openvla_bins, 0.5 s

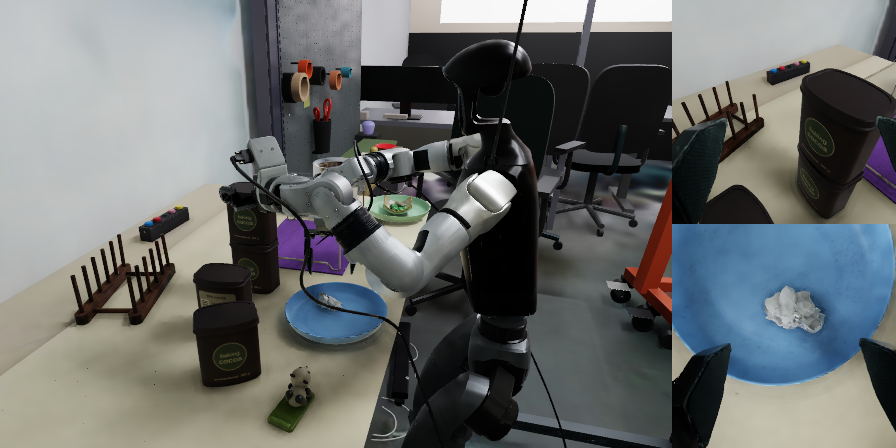R -10 89 916, -4 99 -13, -99 -3 10, 76. L -156 -63 806, -57 -13 81, 81 -24 53, 85. Camera 506, 0 -92 -38

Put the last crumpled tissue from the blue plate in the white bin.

129 129 127 128 127 128 228 128 128 128 128 128 128 253
